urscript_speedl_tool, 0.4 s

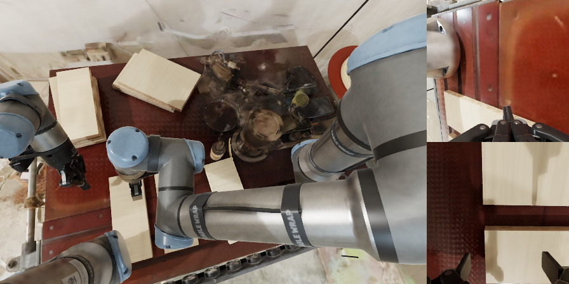R -179 682 112, -19 98 -4, 25 1 -97, 88. L -320 668 82, 22 81 -54, -20 58 79, 0. Camera 747, 10 93 34, 99 -11 0

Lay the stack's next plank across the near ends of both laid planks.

speedl(in_tool([-0.014, -0.046, -0.009, -0.02, -0.01, -0.02]), a=5) # right
rq_move(0) # right
speedl(in_tool([0.011, 0.029, -0.037, 0.00, -0.02, 0.00]), a=5) # left
rq_move(255) # left
